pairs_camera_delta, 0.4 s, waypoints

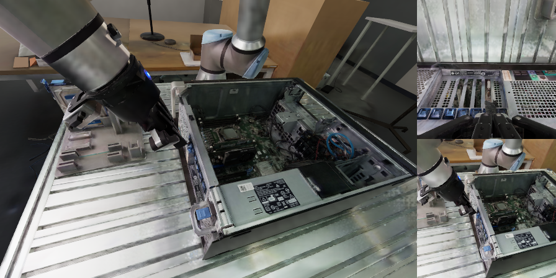R -61 5 339, 37 52 77, -29 -72 63, 0. Camera 415, 12 -68 -72

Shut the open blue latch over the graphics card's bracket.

position x=+2 y=+9 z=+11 rotation rx=+0.1 ry=+0.2 rz=-0.1
